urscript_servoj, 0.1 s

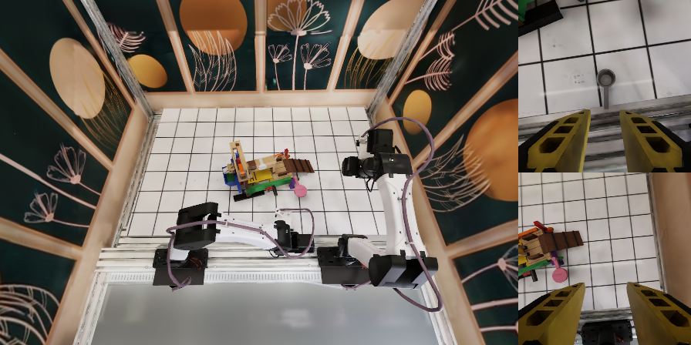R joints -3 62 70 -69 0 1, 247 -325 236, 48 -5 -87, -10 -100 0, 52. L joints -89 113 77 -50 -28 -80, 82 -66 49, 47 -6 -88, -15 -99 -1, 34. Camera -182 3 951, 51 1 -86, -1 -100 -1
servoj([-0.0502, 1.0753, 1.2155, -1.1986, 0.0063, 0.0173]) # right
rq_move(114) # right
servoj([-1.5593, 1.9791, 1.3431, -0.8720, -0.4916, -1.4006]) # left
rq_move(162) # left

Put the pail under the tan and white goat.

rq_move(112) # right
servoj([-1.5598, 1.9759, 1.3336, -0.8596, -0.5123, -1.3990]) # left
rq_move(163) # left
